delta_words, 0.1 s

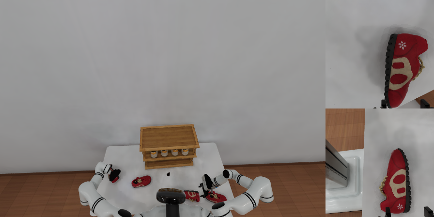R 293 1245 311, -41 91 -7, -5 6 100, 61. L -491 1259 487, -28 90 33, -62 9 -78, 61. Camera 1366, 0 72 70, 100 1 0

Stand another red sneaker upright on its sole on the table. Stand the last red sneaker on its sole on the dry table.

R left 7 down 8 tipnear 1 tipleft 1 open 1 L down 1 open 1
